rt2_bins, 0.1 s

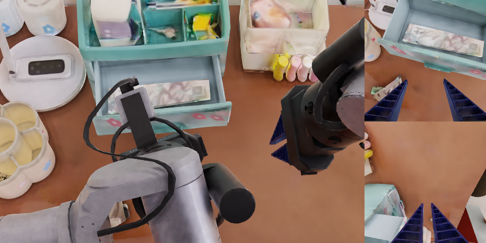R 426 -142 145, 17 17 -97, -98 1 -17, 17. L 444 47 154, 63 9 -77, 25 -97 9, 68. Camera 143 38 859, 43 -5 -90, -11 -99 0

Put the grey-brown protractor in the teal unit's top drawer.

0 128 128 128 128 128 128 216 125 135 125 119 134 154 87
